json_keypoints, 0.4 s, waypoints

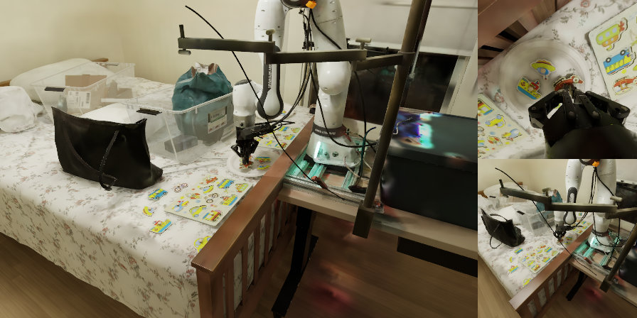R 298 144 43, -6 3 -100, 50 87 0, 11. Camera -228 1201 718, 41 -77 -49, -88 -47 0
{"arm": {"points": [304.9, 141.0, 162.9, 290.3, 131.0, 43.2, 305.7, 157.7, 43.1]}}

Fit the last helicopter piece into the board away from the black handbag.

{"arm": {"points": [328.5, -15.2, 196.1, 315.6, -22.6, 76.6, 326.9, -6.2, 76.0]}}
